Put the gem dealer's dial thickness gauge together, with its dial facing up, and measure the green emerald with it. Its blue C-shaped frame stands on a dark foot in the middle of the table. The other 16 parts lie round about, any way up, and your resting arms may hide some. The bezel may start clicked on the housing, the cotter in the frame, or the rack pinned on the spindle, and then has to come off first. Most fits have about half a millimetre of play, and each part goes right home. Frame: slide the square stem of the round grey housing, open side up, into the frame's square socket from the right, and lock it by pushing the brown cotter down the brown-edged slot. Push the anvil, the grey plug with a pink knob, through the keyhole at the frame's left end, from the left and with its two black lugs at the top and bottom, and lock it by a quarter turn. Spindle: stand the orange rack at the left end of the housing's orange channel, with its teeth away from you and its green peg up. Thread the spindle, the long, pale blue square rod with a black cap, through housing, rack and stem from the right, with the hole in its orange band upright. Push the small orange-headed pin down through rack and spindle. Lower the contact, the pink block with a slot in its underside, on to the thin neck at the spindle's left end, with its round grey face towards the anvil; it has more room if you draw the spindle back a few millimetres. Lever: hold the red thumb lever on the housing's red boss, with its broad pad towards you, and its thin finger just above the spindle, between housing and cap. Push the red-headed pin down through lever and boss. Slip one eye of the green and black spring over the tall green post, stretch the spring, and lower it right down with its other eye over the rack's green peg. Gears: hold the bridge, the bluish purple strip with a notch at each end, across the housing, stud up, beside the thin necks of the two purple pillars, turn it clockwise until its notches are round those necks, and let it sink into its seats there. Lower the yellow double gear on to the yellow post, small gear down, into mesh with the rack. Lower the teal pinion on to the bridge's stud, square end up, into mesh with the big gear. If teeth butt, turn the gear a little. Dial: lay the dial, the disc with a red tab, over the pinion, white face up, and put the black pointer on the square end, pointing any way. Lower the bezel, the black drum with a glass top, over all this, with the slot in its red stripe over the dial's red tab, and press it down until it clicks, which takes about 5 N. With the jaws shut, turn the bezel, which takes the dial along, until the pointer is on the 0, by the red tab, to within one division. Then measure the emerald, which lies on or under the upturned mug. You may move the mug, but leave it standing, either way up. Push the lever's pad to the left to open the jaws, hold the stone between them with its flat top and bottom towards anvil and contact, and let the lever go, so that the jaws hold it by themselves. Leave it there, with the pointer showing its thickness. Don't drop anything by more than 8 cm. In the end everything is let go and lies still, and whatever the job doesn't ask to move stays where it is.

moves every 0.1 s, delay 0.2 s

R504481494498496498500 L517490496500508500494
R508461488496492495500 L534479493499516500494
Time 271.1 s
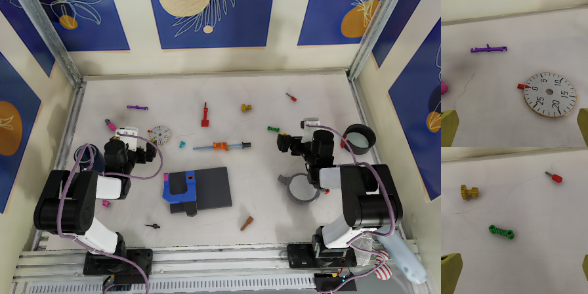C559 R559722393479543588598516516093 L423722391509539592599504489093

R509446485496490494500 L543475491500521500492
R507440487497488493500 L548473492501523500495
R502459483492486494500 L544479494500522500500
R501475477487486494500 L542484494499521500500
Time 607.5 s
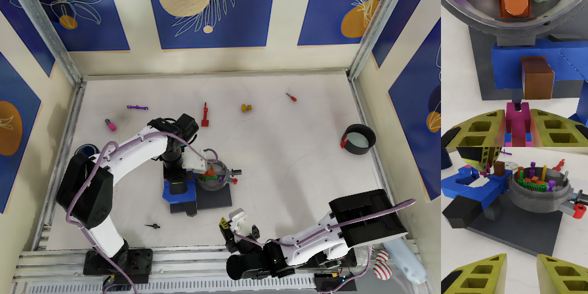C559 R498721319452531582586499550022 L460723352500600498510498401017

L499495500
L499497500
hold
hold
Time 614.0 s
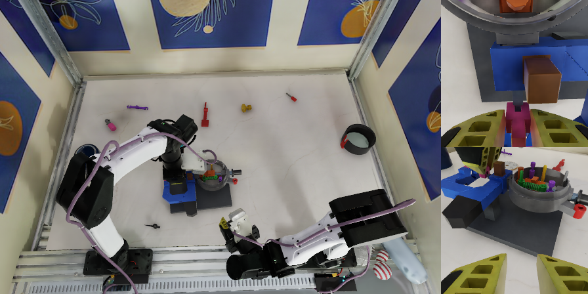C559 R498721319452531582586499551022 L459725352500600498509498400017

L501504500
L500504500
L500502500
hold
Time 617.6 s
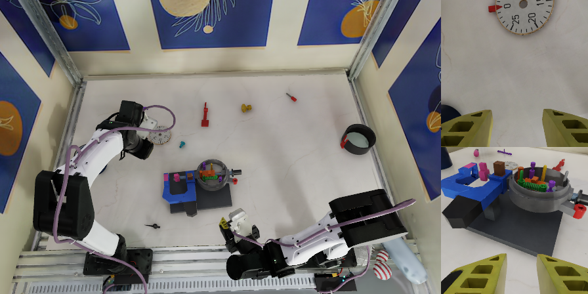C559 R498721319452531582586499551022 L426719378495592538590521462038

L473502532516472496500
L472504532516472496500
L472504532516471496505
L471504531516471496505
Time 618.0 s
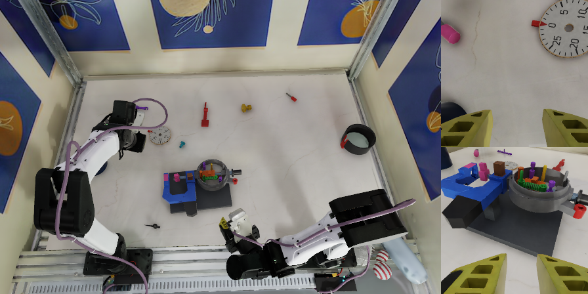C559 R498721319452531582586499551022 L419721385487588546597520488038

L470504532517471496500
L470504531517471496500
L469504531518471496500
L469504531518471496500
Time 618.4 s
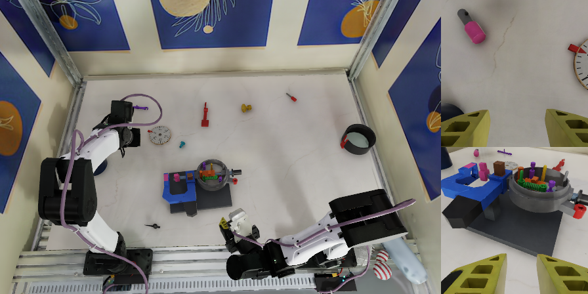C559 R498721319452531582586499551022 L411724392478584550597517514042

L470503531518472496500
L473500531517474497500
L476495530517478498500
L479491530517481499506
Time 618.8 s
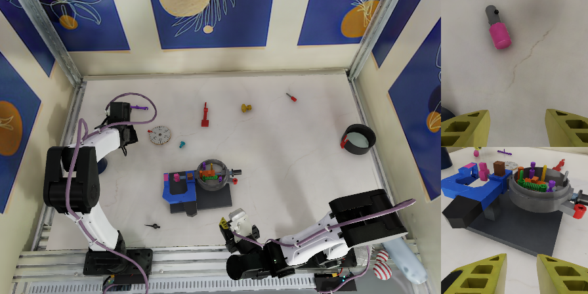C559 R498721319452531582586499551022 L404731397468581550591512539042

L482490527516484499506
L484490524514486500500
L485491522512488500500
L485491521512489500500
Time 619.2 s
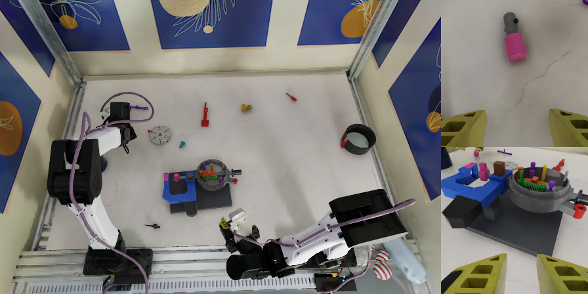C559 R498721319452531582586499551022 L400733400462578550585507552047

L485491521511489500500
L486492520511489500500
L488491519510490500500
L490490516509492501500
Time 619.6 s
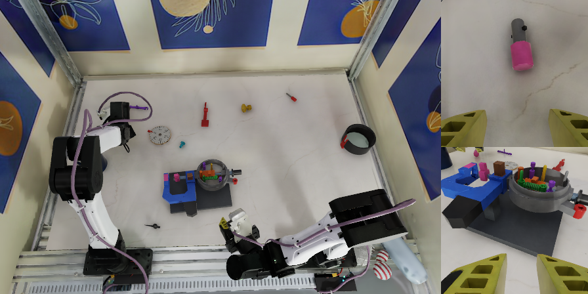C559 R498721319452531582586499551022 L397735403460576550581505558047

L491489515509494501500
L491488514508495501500
L492489514508495501500
L492489513507495501500
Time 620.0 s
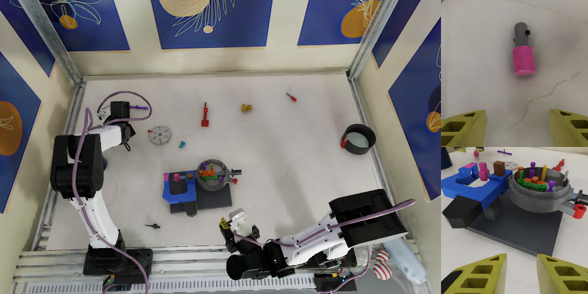C559 R498721319452531582586499551022 L397735404458576550579503561047

L494490512506496501500
L496493508504498501500
L497497504
hold
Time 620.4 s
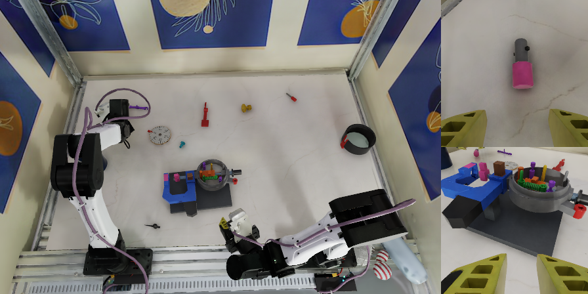C559 R498721319452531582586499551022 L395733407456573553577500564047

hold
hold
hold
hold
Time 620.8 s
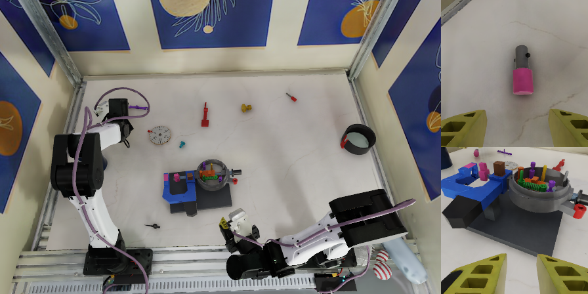C559 R498721319452531582586499551022 L394732407455572553576500565047

L499503506501501500500
L497506512
L495509516502501500500
L494509516
L495508513
L497508511
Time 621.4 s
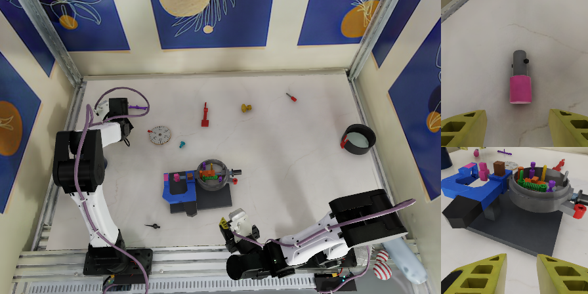C559 R498721319452531582586499551022 L393735410454571553576499565047

L499507509
L500508507500503500500
L500508506500503500500
L500508506500504500500
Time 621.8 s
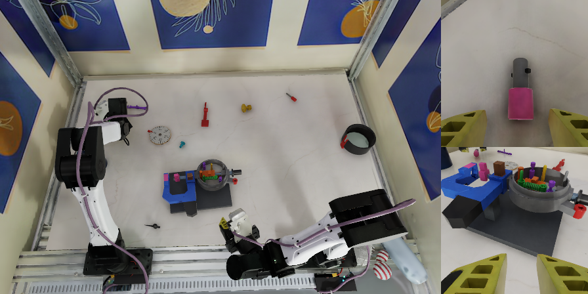C559 R498721319452531582586499551022 L391738413454571553575499567047

L500506506500504500500
L501506505500504499500
L501506505499504499500
L502506505499504499500
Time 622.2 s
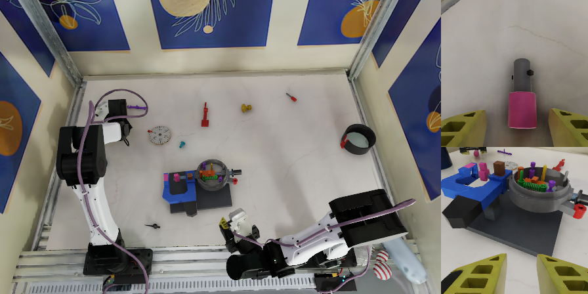C559 R498721319452531582586499551022 L390740414453570553574499567047

L503505504499504499500
L504503503499504499500
L505502502499504499500
L505502502499504499500
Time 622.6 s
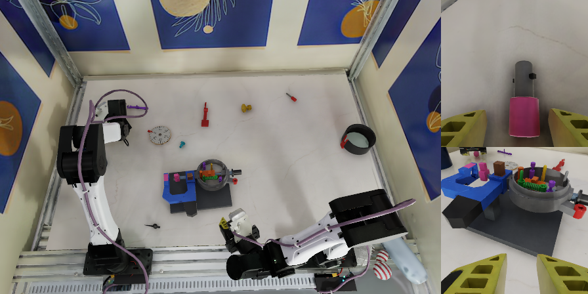C559 R498721319452531582586499551022 L389741414453570553574499567047

L505502502499504499500
L504502502499503499500
L503501502
L502501501
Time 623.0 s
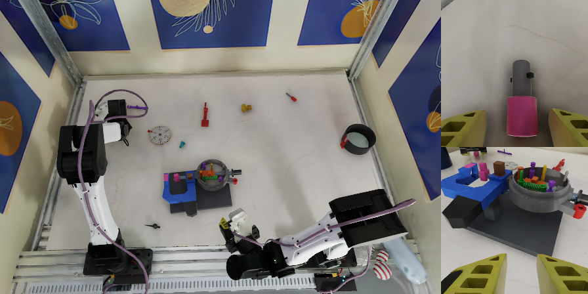C559 R498721319452531582586499551022 L389741414454571554575499566047

hold
hold
hold
hold
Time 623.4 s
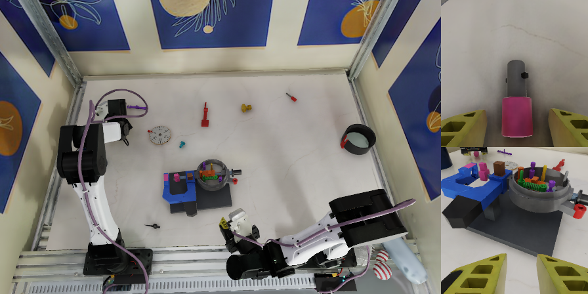C559 R498721319452531582586499551022 L390741415455571554576499565047

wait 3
R486495502500496500500 L500501499500500500460
R472489503500491500500 L500501499500500500460
R467488503499490501500 L500501499500500500473
R457486502499488501500 L500501499500500500479
R449484500499485502500 L500501499500500500479
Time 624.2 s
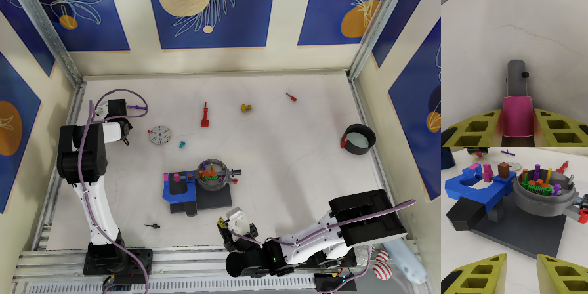C559 R495720320450532581585498553022 L390742415455571554576499565021

R452485499499486502500 L500501499500500500479
R451487499499484503500
R448489499499483503500
R452490499499485503500
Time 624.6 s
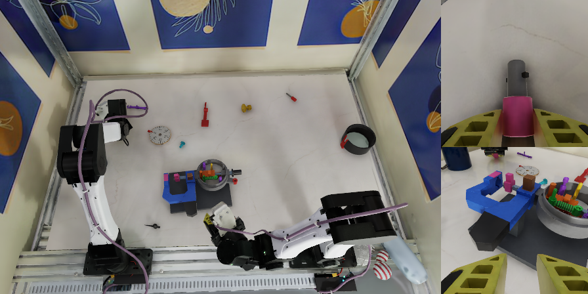C559 R486718321445533577580497559022 L390742415455571554576499565021

R464489497500488504500
R477489495500491505500
R485491496500494505500 L502486497500502499490
R488492498499496504500 L503471496499503499490
